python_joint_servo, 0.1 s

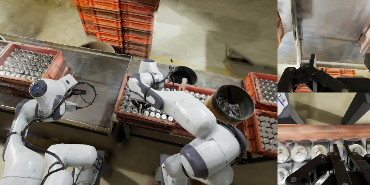R joints 18 -11 12 -129 20 96 32, 290 -39 287, -46 8 -89, 17 99 0, 14. L joints 1 -62 8 -161 4 126 4, 347 352 388, 46 -1 -89, 1 100 -1, 88. Camera -84 -37 1192, 49 1 -87, 6 -100 1
right.servo_j([0.311, -0.196, 0.216, -2.259, 0.346, 1.678, 0.561])
right.gripper.move(0.014)
left.servo_j([0.024, -1.089, 0.137, -2.804, 0.078, 2.191, 0.075])
left.gripper.move(0.088)

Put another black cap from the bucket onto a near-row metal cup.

right.servo_j([0.310, -0.174, 0.215, -2.250, 0.344, 1.674, 0.553])
right.gripper.move(0.000)
